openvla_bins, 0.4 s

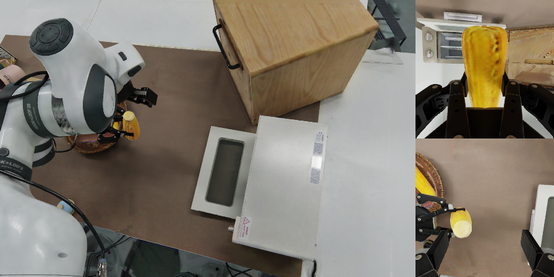R -197 -98 734, 11 16 98, 98 14 -13, 87. L -246 -36 873, 98 16 8, 12 -92 37, 45. Camera 925, -18 -35 -92

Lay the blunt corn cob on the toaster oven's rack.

122 125 126 132 122 127 255 136 128 126 126 139 124 15
